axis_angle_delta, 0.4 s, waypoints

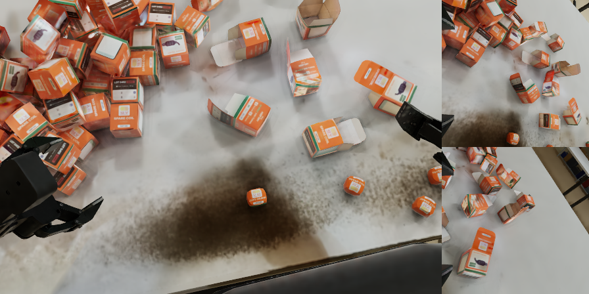R 335 -293 187, 78 18 -59, -18 -85 -50, 95. L 346 203 198, 43 -58 -69, -89 -39 -23, 90. Camera 164 41 828, 27 -6 -96, -20 -98 0

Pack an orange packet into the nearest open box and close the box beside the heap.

right position: 0.4 1.6 -1.2; rotation: 0.51 0.80 -0.32 18.4; gripper: 8.8
left position: -0.7 -5.3 -1.3; rotation: 0.36 -0.04 -0.93 22.6; gripper: 8.2
